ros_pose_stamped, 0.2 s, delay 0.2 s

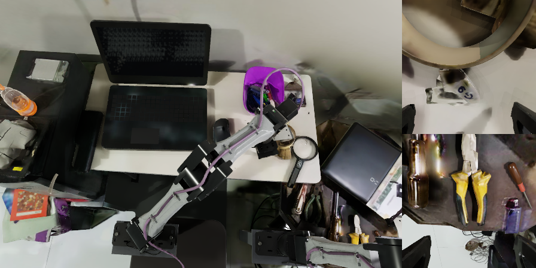R 12 -541 151, 0 1 -100, -1 -100 -1, 72. L 335 -150 149, 3 -13 -99, -96 -29 1, 81. Camera 56 58 1003, 33 1 -94, 6 -100 1
right_pose: {position: {x: 0.0124, y: -0.5413, z: 0.1506}, orientation: {x: -1.000, y: 0.003, z: -0.002, w: 0.004}}
right_gripper: {position: 0.0715}
left_pose: {position: {x: 0.3352, y: -0.1498, z: 0.1490}, orientation: {x: 0.803, y: -0.593, z: 0.051, w: 0.044}}
left_gripper: {position: 0.0810}

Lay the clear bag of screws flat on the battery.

right_pose: {position: {x: 0.0124, y: -0.5413, z: 0.1507}, orientation: {x: -1.000, y: 0.003, z: -0.002, w: 0.004}}
right_gripper: {position: 0.0719}
left_pose: {position: {x: 0.3401, y: -0.1499, z: 0.1437}, orientation: {x: 0.786, y: -0.613, z: 0.060, w: 0.055}}
left_gripper: {position: 0.0896}
